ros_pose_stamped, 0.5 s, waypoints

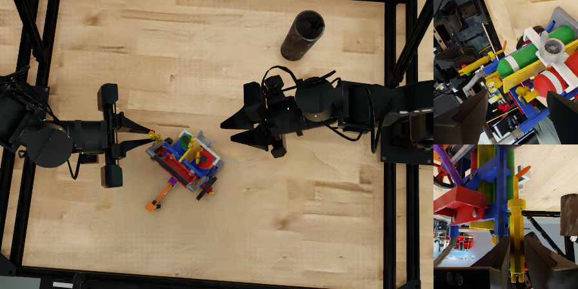R 68 -118 162, -14 86 -49, -99 -16 0, 11. L 46 42 151, 21 -89 -39, 34 44 -83, 47. Camera 148 21 756, -12 -1 -99, -7 100 0
right_pose: {position: {x: 0.0676, y: -0.1176, z: 0.1618}, orientation: {x: -0.658, y: 0.560, z: 0.384, w: 0.325}}
right_gripper: {position: 0.0113}
left_pose: {position: {x: 0.0462, y: 0.0418, z: 0.1506}, orientation: {x: 0.088, y: 0.830, z: -0.520, w: 0.184}}
left_gripper: {position: 0.0472}

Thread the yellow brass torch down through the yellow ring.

right_pose: {position: {x: 0.0671, y: -0.1168, z: 0.1542}, orientation: {x: -0.659, y: 0.560, z: 0.384, w: 0.324}}
right_gripper: {position: 0.0000}
left_pose: {position: {x: 0.0463, y: 0.0419, z: 0.1506}, orientation: {x: 0.089, y: 0.830, z: -0.519, w: 0.184}}
left_gripper: {position: 0.0477}
